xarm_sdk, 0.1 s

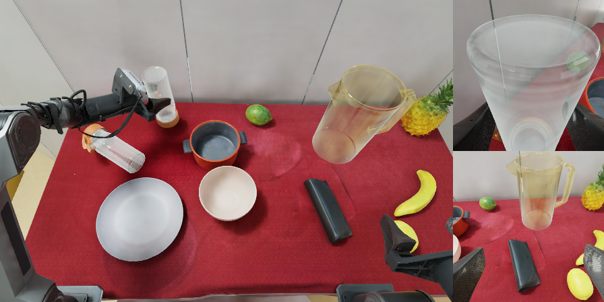R 120 -323 286, 89 -4 -45, -4 -100 1, 100. L 527 170 146, 59 -74 -32, -78 -63 4, 65. Camera -2 -1 702, 53 -2 -85, -1 -100 2
right.set_servo_cartesian([119.6, -323.0, 286.5, 178.4, -63.0, -0.7])
right.set_gripper_position(850)
left.set_servo_cartesian([527.0, 169.8, 145.9, 173.3, -71.0, -44.6])
left.set_gripper_position(552)

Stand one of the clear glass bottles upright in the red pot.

right.set_servo_cartesian([119.6, -323.1, 286.5, 178.4, -63.0, -0.7])
left.set_servo_cartesian([537.7, 148.7, 157.9, 161.8, -69.8, -22.8])
left.set_gripper_position(441)
